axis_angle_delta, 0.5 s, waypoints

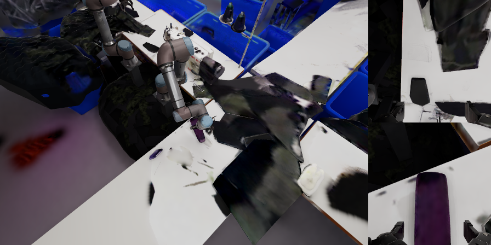R -17 -737 76, 14 31 -94, 91 -40 0, 87. L 301 610 257, 10 -57 -82, 98 17 -1, 87. Camera -502 -1123 1360, 30 34 -89, 74 -67 -1

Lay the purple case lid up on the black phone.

right position: 0.1 0.1 -5.9; rotation: 0.09 -0.03 1.00 0.4; gripper: 8.8
left position: 0.0 0.0 0.0; gripper: 8.8
